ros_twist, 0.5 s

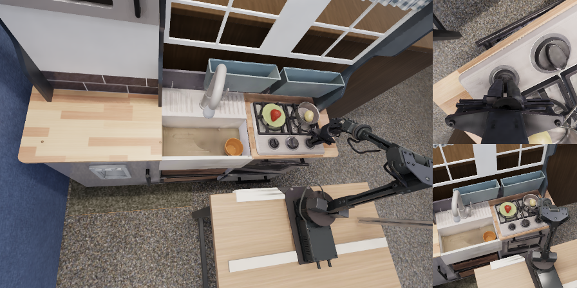R 251 -87 29, 3 -1 -100, 51 86 1, 8. Camera 0 499 700, 32 -26 -91, -9 -96 25

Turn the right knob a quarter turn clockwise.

twist: {linear: {x: 0.000, y: -0.002, z: -0.001}, angular: {x: 0.02, y: -0.05, z: -1.97}}
gripper: {position: 0.000}
